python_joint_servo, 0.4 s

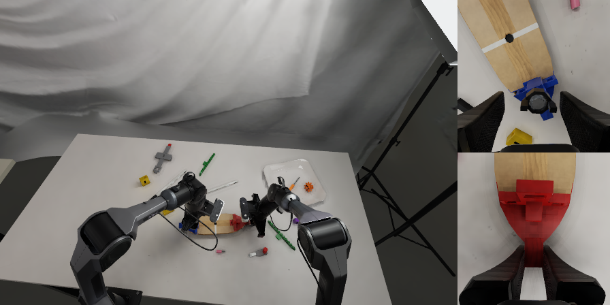R joints 18 117 -69 30 47 -103, 328 -106 23, -6 36 -93, 99 17 0, 18. L joints -36 110 -77 1 64 67, 293 89 86, 0 2 -100, -97 26 0, 62. Camera -70 -37 919, 64 3 -77, 9 -100 3
right.servo_j([0.318, 2.041, -1.205, 0.519, 0.826, -1.792])
right.gripper.move(0.018)
left.servo_j([-0.637, 1.916, -1.342, 0.009, 1.122, 1.168])
left.gripper.move(0.062)

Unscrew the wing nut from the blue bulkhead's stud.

right.gripper.move(0.003)
left.servo_j([-0.626, 1.905, -1.327, 0.013, 1.117, 1.266])
left.gripper.move(0.047)
